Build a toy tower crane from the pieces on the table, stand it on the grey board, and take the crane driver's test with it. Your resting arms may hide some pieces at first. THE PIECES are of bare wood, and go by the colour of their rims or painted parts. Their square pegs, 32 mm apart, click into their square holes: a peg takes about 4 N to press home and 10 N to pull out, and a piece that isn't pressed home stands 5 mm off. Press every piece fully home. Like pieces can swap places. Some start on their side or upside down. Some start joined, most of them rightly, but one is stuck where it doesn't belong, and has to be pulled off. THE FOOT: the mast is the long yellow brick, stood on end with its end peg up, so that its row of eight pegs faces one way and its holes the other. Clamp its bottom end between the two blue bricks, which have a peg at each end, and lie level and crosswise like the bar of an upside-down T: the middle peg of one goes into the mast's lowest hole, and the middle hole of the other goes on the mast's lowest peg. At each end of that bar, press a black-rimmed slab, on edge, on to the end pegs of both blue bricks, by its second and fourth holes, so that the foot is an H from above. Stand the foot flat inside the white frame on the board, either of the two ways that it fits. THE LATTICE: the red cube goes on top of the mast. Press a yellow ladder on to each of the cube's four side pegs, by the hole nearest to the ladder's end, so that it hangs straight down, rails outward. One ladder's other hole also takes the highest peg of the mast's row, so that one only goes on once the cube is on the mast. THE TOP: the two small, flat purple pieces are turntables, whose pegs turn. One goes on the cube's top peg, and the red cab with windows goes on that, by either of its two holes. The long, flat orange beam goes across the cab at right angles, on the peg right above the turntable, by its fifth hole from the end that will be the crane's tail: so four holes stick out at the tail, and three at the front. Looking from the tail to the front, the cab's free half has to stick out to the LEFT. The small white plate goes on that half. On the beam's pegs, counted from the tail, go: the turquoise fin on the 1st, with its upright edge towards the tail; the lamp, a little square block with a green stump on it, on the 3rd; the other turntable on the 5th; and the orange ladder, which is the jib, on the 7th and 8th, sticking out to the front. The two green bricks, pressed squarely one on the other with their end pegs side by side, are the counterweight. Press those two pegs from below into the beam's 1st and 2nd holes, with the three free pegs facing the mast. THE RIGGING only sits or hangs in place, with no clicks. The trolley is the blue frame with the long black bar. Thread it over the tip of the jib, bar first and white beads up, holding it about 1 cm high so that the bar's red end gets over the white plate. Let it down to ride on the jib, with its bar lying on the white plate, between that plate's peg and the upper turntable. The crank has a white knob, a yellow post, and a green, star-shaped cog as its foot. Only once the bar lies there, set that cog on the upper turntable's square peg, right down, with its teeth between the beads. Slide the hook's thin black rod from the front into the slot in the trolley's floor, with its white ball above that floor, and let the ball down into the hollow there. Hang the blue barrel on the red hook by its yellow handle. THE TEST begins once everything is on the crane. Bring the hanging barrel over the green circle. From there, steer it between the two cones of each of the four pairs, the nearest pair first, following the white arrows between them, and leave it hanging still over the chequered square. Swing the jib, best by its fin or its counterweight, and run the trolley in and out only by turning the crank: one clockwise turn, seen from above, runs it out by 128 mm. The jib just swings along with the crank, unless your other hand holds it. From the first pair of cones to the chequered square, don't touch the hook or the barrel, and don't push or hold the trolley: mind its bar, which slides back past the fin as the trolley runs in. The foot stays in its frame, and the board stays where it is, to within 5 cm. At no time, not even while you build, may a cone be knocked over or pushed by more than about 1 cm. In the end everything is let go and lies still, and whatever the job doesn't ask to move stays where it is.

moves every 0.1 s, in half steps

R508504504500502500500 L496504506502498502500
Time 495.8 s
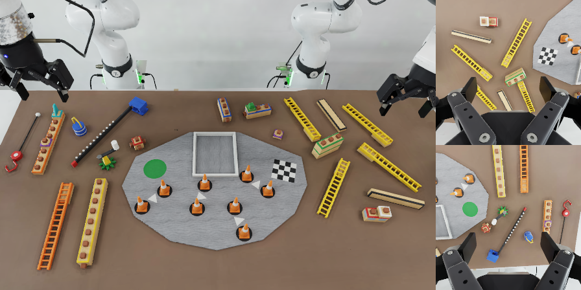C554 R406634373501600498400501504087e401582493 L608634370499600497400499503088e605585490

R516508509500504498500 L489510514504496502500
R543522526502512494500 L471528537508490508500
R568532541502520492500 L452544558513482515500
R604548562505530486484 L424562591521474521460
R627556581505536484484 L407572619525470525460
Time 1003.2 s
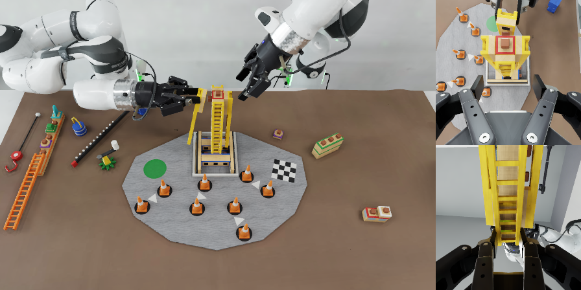C554 R493652401599488491509501600031e334675464 L517648403450587498497500600072e606580510

L472542491
L470542489
L468542487
L469538485
L469534485
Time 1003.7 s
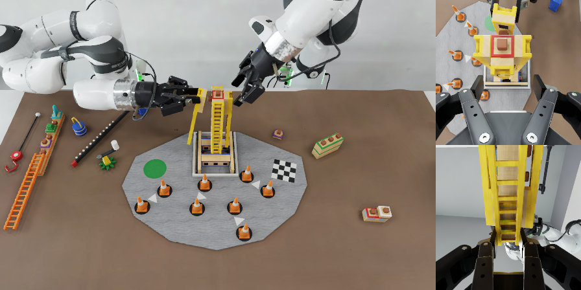C554 R493652401599488491509501600031e334675464 L514654404450587498497501600072e604580510

L473526485
L476520487
L478514487500500502472
L480510487500500502472
L482510487500500502465
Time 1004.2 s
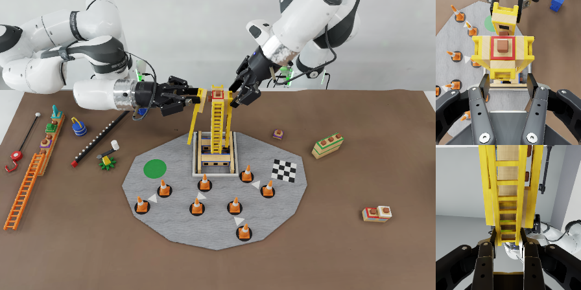C554 R493652401599488491509501600031e334675464 L513656403450587498497501600050e603580509

L482510487500500500481
L482510489502502500489
L484510493
L486508493
L490504494
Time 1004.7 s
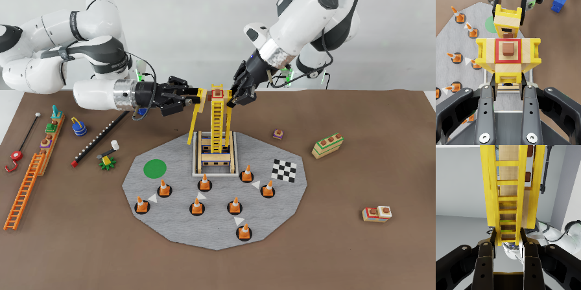C554 R493652401599488491509501600031e334675464 L511657402450587498497501600033e602581507

L496500496
hold
L504494500
L506494500
L506494500
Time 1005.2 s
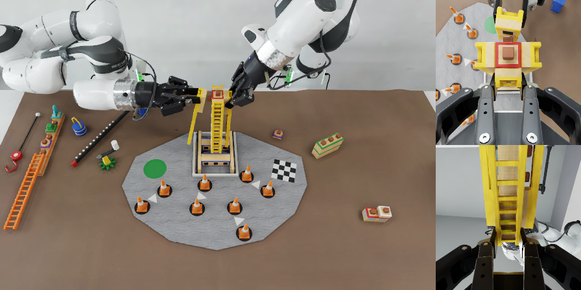C554 R493652401599488491509501600031e334675464 L510658402450587499498500600033e601581506

L506496500
L504496500
hold
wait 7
L502498502498498500468
L502498502498498500468
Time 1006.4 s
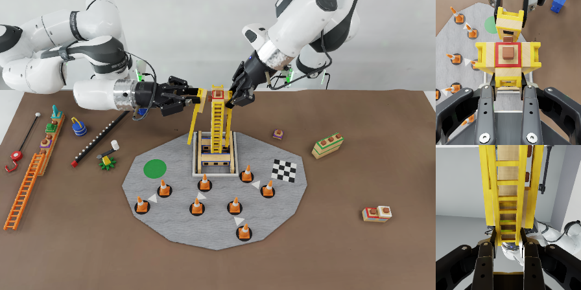C554 R493652401599488491509501600031e334675464 L511657402450587499498500600032e601581506

L502500502498498500468
hold
hold
hold
hold
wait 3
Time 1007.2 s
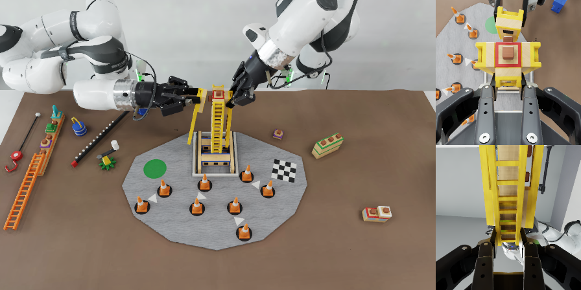C554 R493652401599488491509501600031e334675464 L511657402450586498497500600032e601581507

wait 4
R500498502
R502500504
R504500504
R506500506
R508498506
R510498506
R512498506
R514498505e506488488
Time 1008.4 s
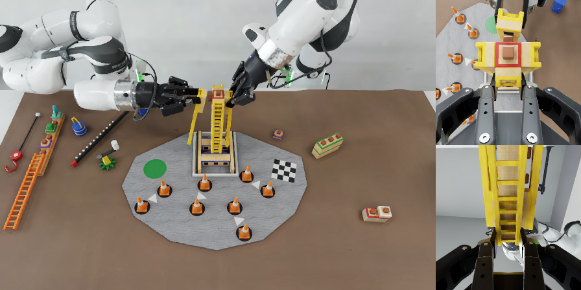C554 R493653401599488491509500600031e334675464 L511657402450586498497500600032e601581507

R516498503e509486484
R518494501
R518492501
R518494499
R516496497
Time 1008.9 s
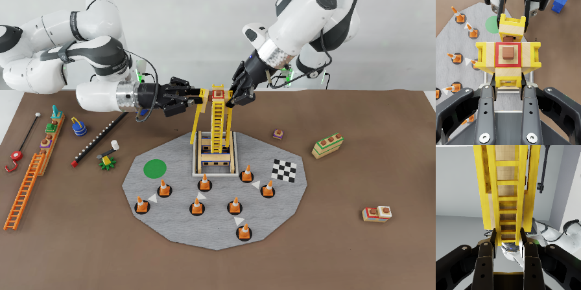C554 R494653402599487492508500600031e335675463 L511657402450587498497501600032e601581507

R514498495
R514498495
R514498495
R514498495
R514498495
R514498495
R512500496
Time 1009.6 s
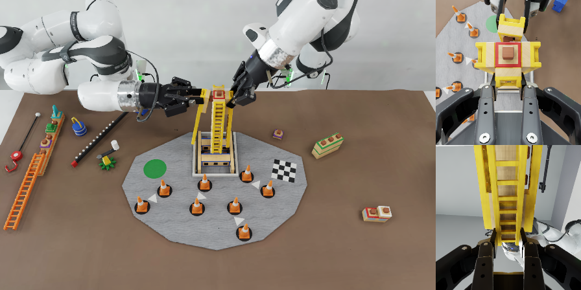C554 R495653401599487490510500600031e335675462 L511657402450587498496501600032e601581507

R508500498
R506502500 L496500502
R506502500 L496500502
R506502500 L496500502
R506502500 L496500502
R506502500 L496500502
R506502500 L496500502
R506502500 L496500502
R506504496 L496500502
R506506494 L496500502
R506508492 L496500502
R506510490498498506490 L496500502
R506512488500496506490e502474490 L496500502
R507514486500494506490e502474490 L496500502
R504516488498494504490
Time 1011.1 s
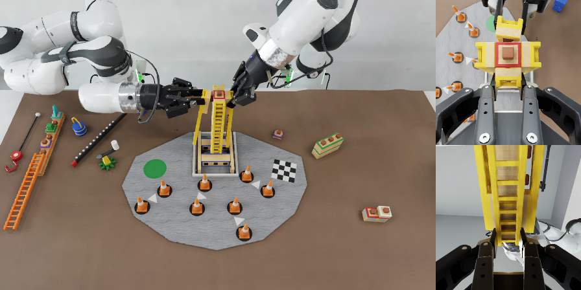C554 R496653400599486492508499600031e336674461 L512657402450587498496501600032e602581507

R502516488496494502490
R502518488 L496500502
R503518486498496498490 L496500502
R504518488 L496500502
R504518488502496496490e506508494 L496500502
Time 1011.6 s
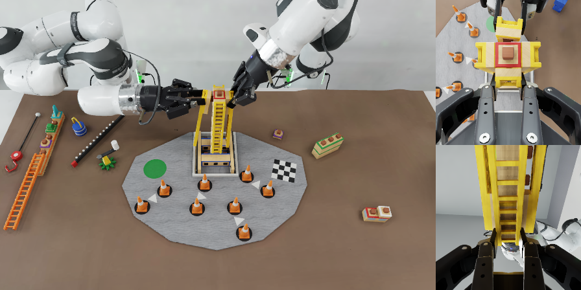C554 R496653400599485494506500600031e336675461 L512657402450587498496501600032e602581507

R504518488 L496500502
R504518488 L496500502
R504518488 L496500502
R502518488 L496500502
R502518488 L496500502
